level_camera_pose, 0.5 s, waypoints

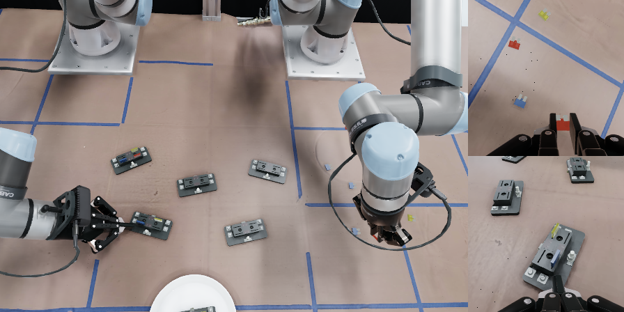R -205 778 251, 72 68 16, 22 0 -98, 0. L 353 693 218, 33 93 -13, 46 -28 -84, 16. Camera 798, 5 86 50, 100 -6 0
R449694313572568516522500402000 L588673304533593487546472416016

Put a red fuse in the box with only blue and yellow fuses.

L545677298520595477570469436000
